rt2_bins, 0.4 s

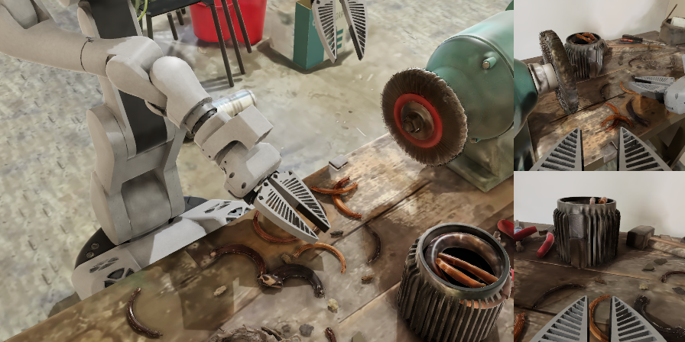R 624 -45 41, 90 22 -38, 24 -97 2, 23. L 431 174 180, 74 -37 -56, -45 -89 0, 39. Base. Camera 1091 -493 770, -59 43 -69, 58 81 0

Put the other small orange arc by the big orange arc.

0 122 135 128 133 126 117 203 128 128 128 128 128 128 170 128 128 128
